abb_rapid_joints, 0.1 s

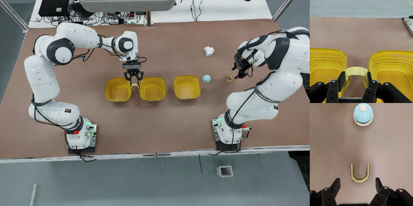R joints -19 0 -2 -153 22 146 -134, 370 -637 81, -2 22 -97, 100 7 -1, 74. L joints -10 33 -36 -109 -11 103 139, 277 133 130, -71 0 -70, -1 100 1, 49. Camera -303 -4 1197, 37 -1 -93, -3 -100 -1
T_ROB_R: MoveAbsJ [-19.1,0.3,-2.2,-153.5,22.5,146.3,-133.6], vmax, fine, tool0;
T_ROB_R: g_MoveTo 74.5;
T_ROB_L: MoveAbsJ [-9.6,33.1,-35.7,-108.8,-11.3,102.9,139.2], vmax, fine, tool0;
T_ROB_L: g_MoveTo 49.2;

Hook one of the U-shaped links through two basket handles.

T_ROB_R: g_MoveTo 74.8;
T_ROB_L: MoveAbsJ [-9.9,33.6,-35.5,-108.8,-11.1,103.5,139.1], vmax, fine, tool0;
T_ROB_L: g_MoveTo 8.8;
